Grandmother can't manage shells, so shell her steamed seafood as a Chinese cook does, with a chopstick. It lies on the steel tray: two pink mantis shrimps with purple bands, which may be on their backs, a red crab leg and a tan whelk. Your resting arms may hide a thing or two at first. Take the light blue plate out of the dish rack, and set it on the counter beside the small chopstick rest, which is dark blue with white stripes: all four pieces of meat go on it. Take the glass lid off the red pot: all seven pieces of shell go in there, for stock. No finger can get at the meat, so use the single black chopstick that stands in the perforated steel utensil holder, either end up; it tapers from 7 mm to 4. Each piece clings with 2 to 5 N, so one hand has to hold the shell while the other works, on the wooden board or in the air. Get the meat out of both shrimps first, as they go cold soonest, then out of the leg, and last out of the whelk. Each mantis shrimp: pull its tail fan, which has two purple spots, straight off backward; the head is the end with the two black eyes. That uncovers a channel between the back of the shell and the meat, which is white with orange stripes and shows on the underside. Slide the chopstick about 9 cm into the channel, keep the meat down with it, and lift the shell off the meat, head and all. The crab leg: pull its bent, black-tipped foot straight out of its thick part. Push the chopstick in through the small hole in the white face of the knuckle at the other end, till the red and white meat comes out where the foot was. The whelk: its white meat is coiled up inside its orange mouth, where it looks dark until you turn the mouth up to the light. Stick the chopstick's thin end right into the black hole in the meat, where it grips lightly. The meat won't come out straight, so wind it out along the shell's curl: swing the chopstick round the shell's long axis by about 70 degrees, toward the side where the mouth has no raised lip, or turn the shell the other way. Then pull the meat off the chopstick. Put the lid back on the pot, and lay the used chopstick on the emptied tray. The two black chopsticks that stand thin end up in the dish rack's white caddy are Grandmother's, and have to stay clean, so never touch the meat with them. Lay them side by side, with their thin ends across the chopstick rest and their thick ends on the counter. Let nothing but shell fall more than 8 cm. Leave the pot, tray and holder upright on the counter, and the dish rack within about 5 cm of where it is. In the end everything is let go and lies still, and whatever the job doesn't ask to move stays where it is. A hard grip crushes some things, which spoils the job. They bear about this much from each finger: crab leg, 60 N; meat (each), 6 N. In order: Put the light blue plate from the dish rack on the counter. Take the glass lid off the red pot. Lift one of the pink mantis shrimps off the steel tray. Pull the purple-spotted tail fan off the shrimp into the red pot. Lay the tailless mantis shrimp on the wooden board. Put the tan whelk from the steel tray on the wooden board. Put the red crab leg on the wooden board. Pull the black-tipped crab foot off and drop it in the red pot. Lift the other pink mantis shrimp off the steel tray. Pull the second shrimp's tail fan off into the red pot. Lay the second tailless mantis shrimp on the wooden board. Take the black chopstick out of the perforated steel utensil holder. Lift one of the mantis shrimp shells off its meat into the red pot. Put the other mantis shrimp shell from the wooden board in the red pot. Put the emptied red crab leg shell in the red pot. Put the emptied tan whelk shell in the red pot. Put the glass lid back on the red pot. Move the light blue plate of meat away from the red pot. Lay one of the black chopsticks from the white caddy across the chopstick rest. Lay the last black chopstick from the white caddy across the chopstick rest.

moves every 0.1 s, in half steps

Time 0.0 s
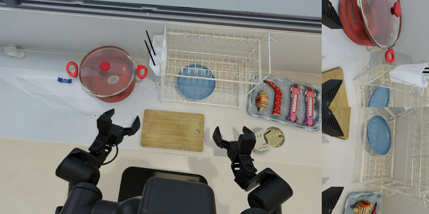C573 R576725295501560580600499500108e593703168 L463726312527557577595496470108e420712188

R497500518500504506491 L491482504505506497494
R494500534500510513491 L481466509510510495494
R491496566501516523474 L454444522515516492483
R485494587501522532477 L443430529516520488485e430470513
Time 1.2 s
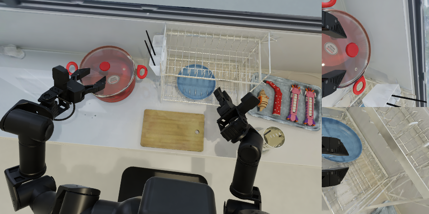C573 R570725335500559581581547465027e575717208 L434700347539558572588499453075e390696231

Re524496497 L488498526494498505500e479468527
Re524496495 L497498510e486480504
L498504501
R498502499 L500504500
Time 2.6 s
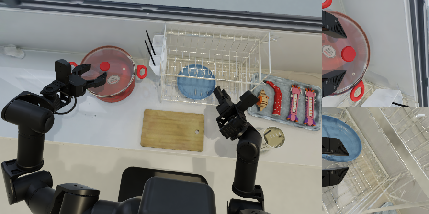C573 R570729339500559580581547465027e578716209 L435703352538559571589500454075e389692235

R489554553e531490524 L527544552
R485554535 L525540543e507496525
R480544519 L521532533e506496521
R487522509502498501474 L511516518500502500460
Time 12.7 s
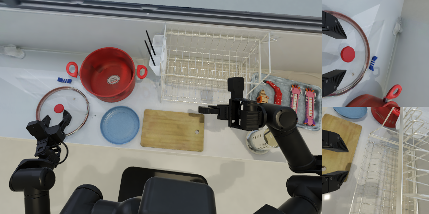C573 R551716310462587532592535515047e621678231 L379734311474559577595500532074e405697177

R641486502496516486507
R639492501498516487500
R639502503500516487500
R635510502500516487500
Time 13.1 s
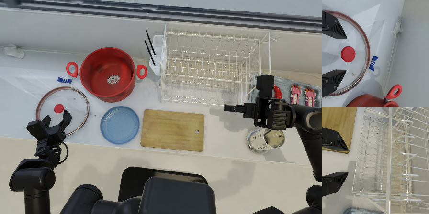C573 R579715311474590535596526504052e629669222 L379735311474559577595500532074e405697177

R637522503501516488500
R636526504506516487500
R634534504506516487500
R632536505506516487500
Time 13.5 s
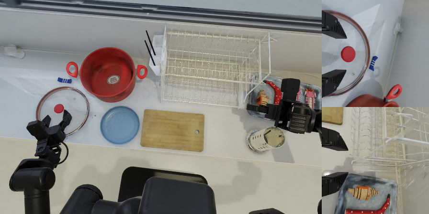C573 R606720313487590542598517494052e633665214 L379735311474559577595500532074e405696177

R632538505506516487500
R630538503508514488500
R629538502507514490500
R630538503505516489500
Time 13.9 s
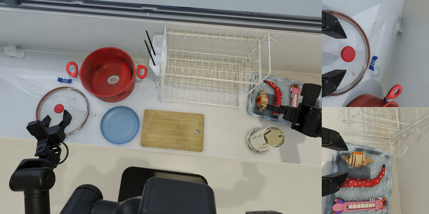C573 R633726315499588548598509485052e634665208 L379735311474559577595500532074e405696177

R630538505506516487500 Le492492500
R629538507508516488500 Le492492500
R616534503507514490500
R604532501505514491500
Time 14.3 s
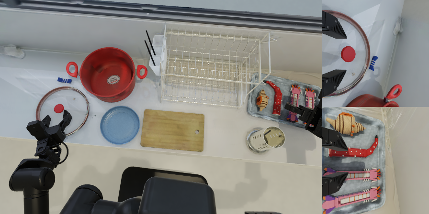C573 R658733317512584552597502475052e634664206 L379735311474559577595500532074e404695177

R577526500502510492500
R553518503503506497500
R524508505
R506504500
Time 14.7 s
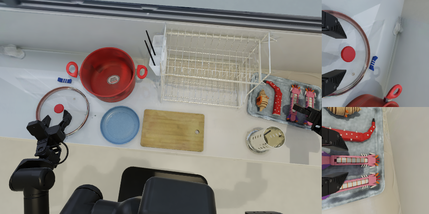C573 R668736317516583553596500471052e634665207 L379735311474559577595500532074e404695177

hold
Re498510501
Re498510501
R496504501
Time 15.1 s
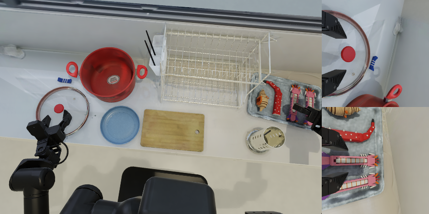C573 R668735318516583553596500471052e633666207 L379735311474559577595500532074e404695177

R498504499
hold
hold
hold
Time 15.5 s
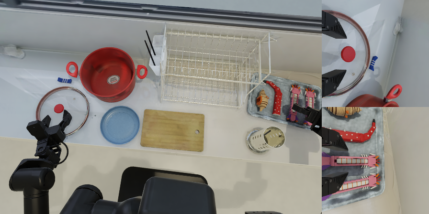C573 R667736317516583553596500471052e633666208 L379735311474559577595500532074e404695177

hold
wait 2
R503514511
R507528525
R507550542
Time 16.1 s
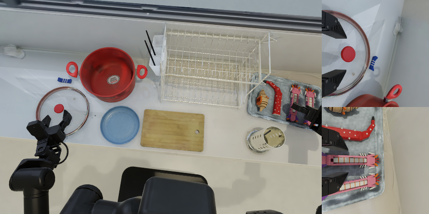C573 R669740321516583553596500471052e632669211 L379735311474559577595500532074e404695177

R510560553
R505554547
R502540536
R503518520501500498460
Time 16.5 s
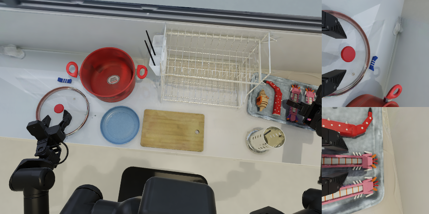C573 R670750328516583553596500471048e628674221 L379735311474559577595500532074e404695177

R500506508500500500460
R501500502500500500460
R502500501500500500473
R500500500500500500473
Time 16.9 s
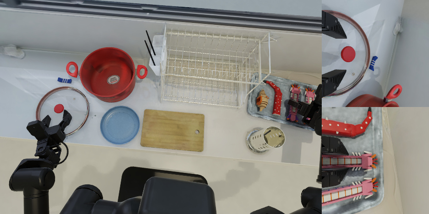C573 R670750329516583553596500471029e627674222 L379735311474559577595500532074e404695177

R500500500501500498473
R500486500
R500474500
R504454501
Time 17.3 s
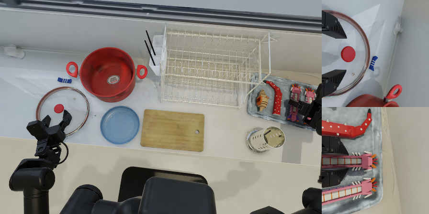C573 R670748328516584552596500471029e628673221 L379735311474559577595500532074e404695177

R503442503
R505442506
R503454503
R502474501
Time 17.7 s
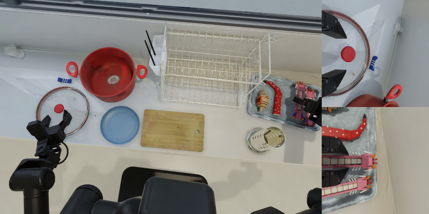C573 R670739328516583553596500471029e629670221 L379735311474559577595500532074e404695177

R501488502
R502496501
hold
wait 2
R490486493501500502490 L518496495498504493500
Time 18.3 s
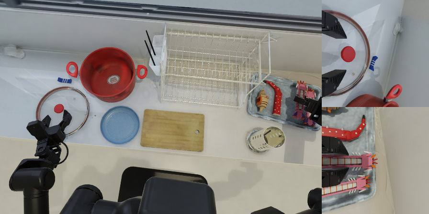C573 R670737329516583553596500471029e630670220 L380735311475560576595499532074e404695177

R478472483503500505490 L536492490496508486500
R461450468504500507490 L562482481494516477500
R448438456505500510490 L583476474493522469500
R437422446507498510490 L599470469488526463500
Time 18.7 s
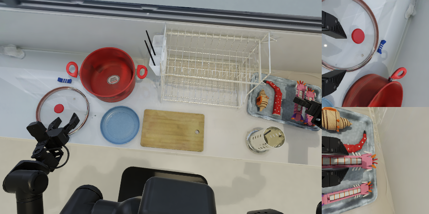C573 R660726323510582557595508471029e633667210 L396732307499567574596480520074e402693176

R429416437507498512490 L610468466487528459500
R425414434507498512490 L613468464487528459500
R427414437507500512490 L613472462488528457500
R424412440508500515490 L613474462488528457500e478492517
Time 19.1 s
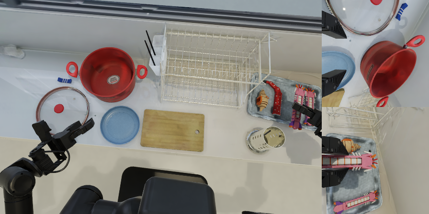C573 R644708310502580560594519472029e633668198 L421726299536567565587451503074e397689178

R423408444510498515490 L616474461486528456500
R421410443510498515490 L619472464486530454500
R419416443508500517490e494498448 L621476463486530454500
R409426448508498521490e492500450 L622478461486530454500
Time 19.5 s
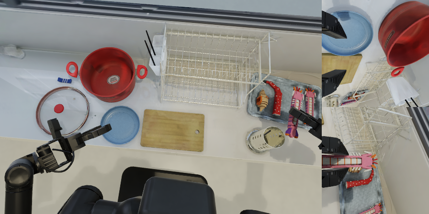C573 R626689299491575566591533475029e631671190 L446720291569555547565425493074e392688183

R399438452508496523490 L624474459486530454500
R387458461507496527490 L626472460485530452500
R376470468506494531490 L626472460485530452500
R369492478504490535490 L626472462487530452500
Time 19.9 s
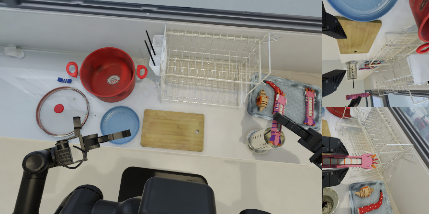C573 R603680292474568569583552481029e627676183 L472714283591531526534407491074e391691192

R366506488506490537490 L626470460487530452500
R363526497505488541490 L615472465488528457500
R363536504503488540490 L601474469488526461500
R368542509503488540490e460550488 L575482478491520472500
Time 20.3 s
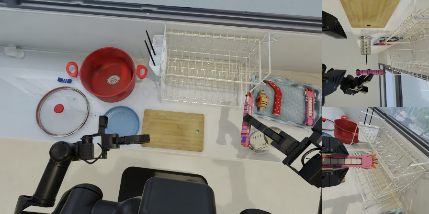C573 R576684292451555568567573489029e620687180 L493708276600505506505400496074e394699202

R364542510503486540490e455552491 L555488483495514480500
R367548507501486540490 L528492491499506489500
R364544508502486542490 L509496496
R366540511502488542490
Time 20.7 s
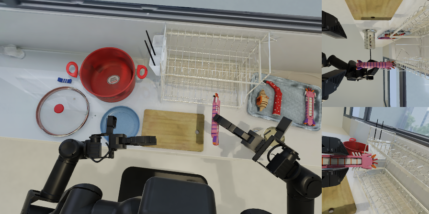C573 R550694295433537564545589496029e608698180 L498708275600498502498400497074e397702205

R366540511502488542490
R366540511502486542490
R364540508502486542490
R377536508501488538490
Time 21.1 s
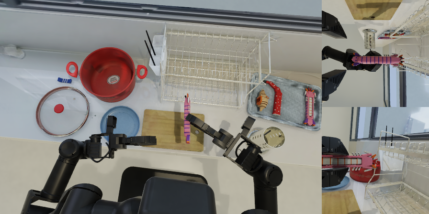C573 R524702297420515558519598501029e592709182 L498707275600498502498400497074e397703205

R390532507503488534490
R419522506501492525490e464516517
R441516503501494519490e486508513
R470508502500496508490
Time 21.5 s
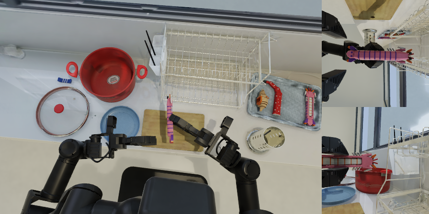C573 R509706298416501554503600503029e584713184 L498707275600498502498400497074e397703205

R489504501
R499496502
hold
hold
L516500503
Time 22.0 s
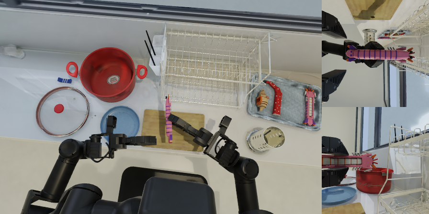C573 R509706298416501554503600503029e584713185 L498707275600498502498400497074e397703206

L532502503502502499500
L553502503
L563502504501504498500
L556500500
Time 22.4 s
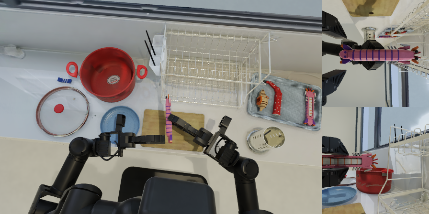C573 R509706298416501554502600503029e584713185 L508708276600497500497400496074e401707209

L544498500
L523500500500500500460
L509500498500500500460
L502502501500500500460
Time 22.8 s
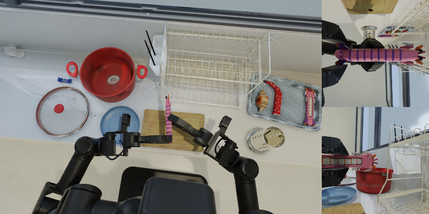C573 R509706298416501554502600503029e584713185 L512707276600497500497400495050e404709210

L502502501500500500460
L502502499500500500460
L501502498500500500460
L501502488
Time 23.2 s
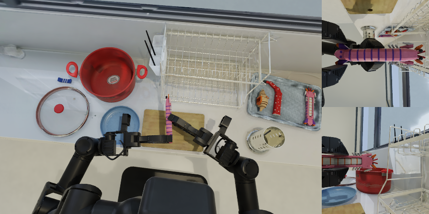C573 R509706298416501554503600503029e584713185 L513707276600497500497400495050e404709209

L500502477
L501502469
L500502471
L500500473
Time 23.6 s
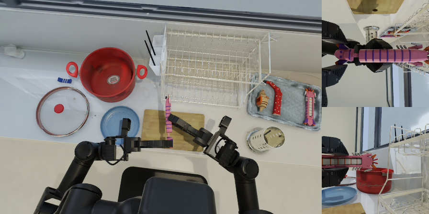C573 R509706298416501553503600503029e584713185 L513708270600497500497400495050e404708205

L498500472
L499500483
L499500496
hold
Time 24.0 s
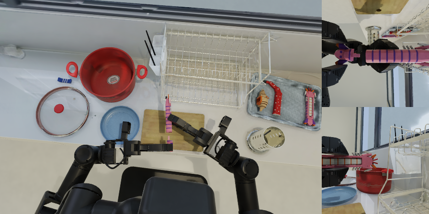C573 R509706298416501554503600503029e584713185 L513708268600497500497400495050e404707202

hold
L480498496
L461500491
L433504509508500509490
L415502533516500517490
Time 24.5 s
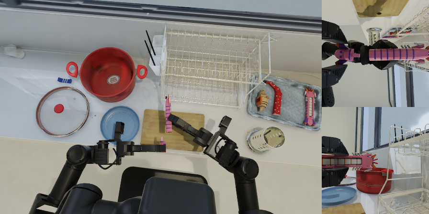C573 R509706298416501554503600503029e584713185 L504708268600500499500400492050e400704203

L414496579526498524490
L424492609533498529490
L428488625537500530490
L429488623537500532490e453446603
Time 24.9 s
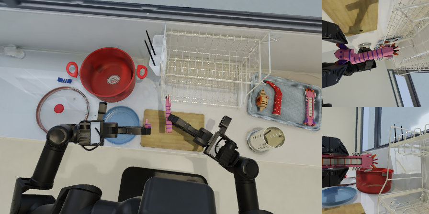C573 R509706298416501554503600503029e584713185 L488707288598520502520407470050e390697219

L428486625537500532490e455436595
L429488621537500532490
L431490622535500531490
L433492622535502529490
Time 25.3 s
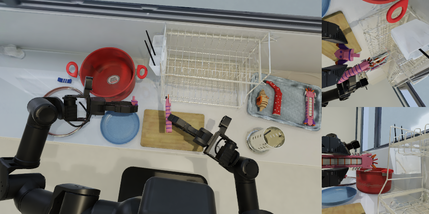C573 R509706298416501554503600503029e584713185 L474707313591541509539424448050e385686236

L435496621535504531490e489434574
L437500621534504533490e494438569
L437508621534504535490
L444512621534504533490
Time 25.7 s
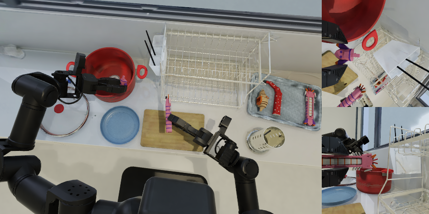C573 R509706298416501554503600503029e584713185 L460709338579558519553451431050e385676250

L444514621534506533490
L447520618532508534490
L450532615530506534490
L451544611528506531490
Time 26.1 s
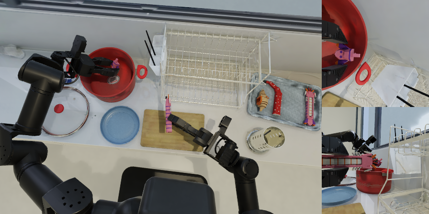C573 R509706298416501554503600503029e584713185 L448714362564570531558483420050e391673261

L466572573517504522490
L480592540509502511490
L490584514
L494566500
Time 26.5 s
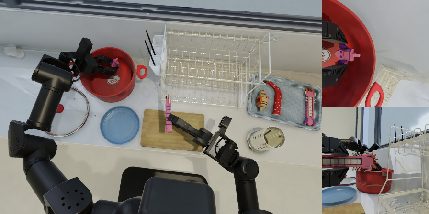C573 R509706298416501554503600503029e584713185 L445729370559573535557493418050e396677265

L498532499500500500522
L498512499498500499522
L498502499499500502519
L500500500499500502509
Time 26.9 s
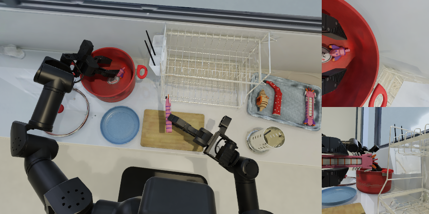C573 R509706298416501554503600503029e584713185 L445732370559573535557493418069e397678265

hold
hold
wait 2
L496482499
L493462496
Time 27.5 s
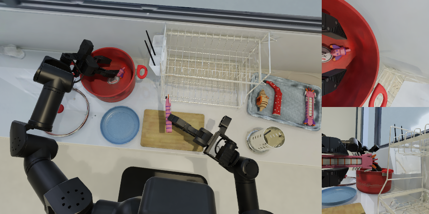C573 R509706298416501554503600503029e584713185 L444730370558574534557493418070e396677264

L494426492506500502500
L498402487510502503500
L530412469529506515500
L560434453545510526500
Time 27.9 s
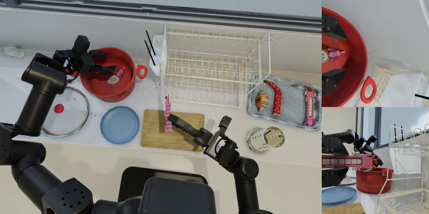C573 R509706298416501554503600503029e584713185 L446714366553572545557509418070e389672259

L585468431546516528495
L586484434548516529495
L588492434547514531493
L589492432547514531495e486506469
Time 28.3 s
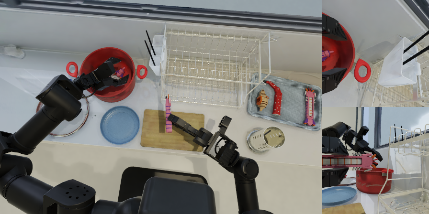C573 R509706298416501554503600503029e584713185 L461709355542563565544549425065e382670249

L589490432548516529494
L589492430546516528500
L585494429546516528495
L591496425545518526500
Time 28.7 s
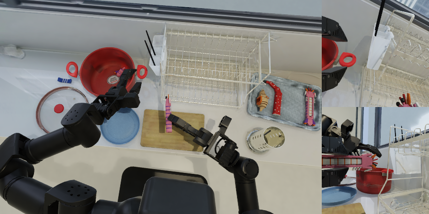C573 R509706298416501554503600503029e584713185 L477706344537544582523581446059e382673247

L585498423544524521494
L582500420542530519495
L565506421537538515495
L555510420532544511500
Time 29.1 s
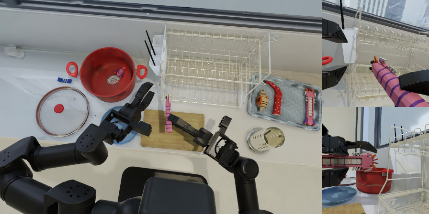C573 R509706298416501554503600503029e584713185 L492703329552522582503596472054e381673245

L528510433527548506500
L517516434520552502500
L499512448515552498500
L496512451509554496500
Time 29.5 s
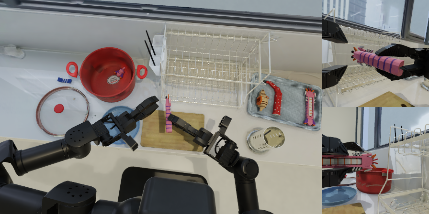C573 R509706298416501554503600503029e584713185 L497705315581511558496599486053e376663240

L487506461509554496500
L486502463510556495500
L488502463510554495500
L490502464509554492500
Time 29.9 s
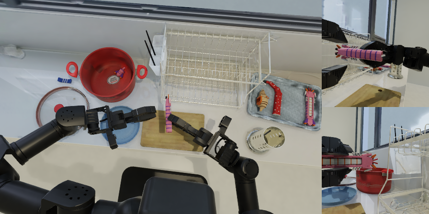C573 R509706298416501554503600503029e584713185 L496706303598505520496600494053e379666245

L492500464509554492500
L493498467509554492500
L494494471509548492500e562550566
L495494474508542494500e563538562
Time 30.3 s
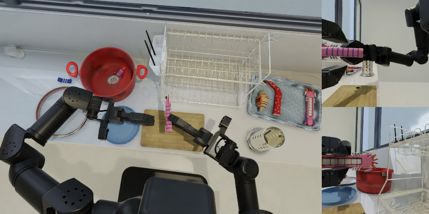C573 R509706298416501554503600503029e584713185 L494708293598501481500600501053e389676257

L497494482506532495500
L499490489504522495500
L501492496501510496500
L502494501
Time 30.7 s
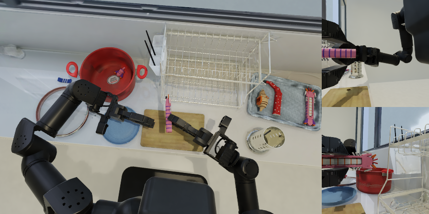C573 R509706298416501554503600503029e584713185 L494707291595499468502600503053e396679263

hold
hold
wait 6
L516500494
L532500489
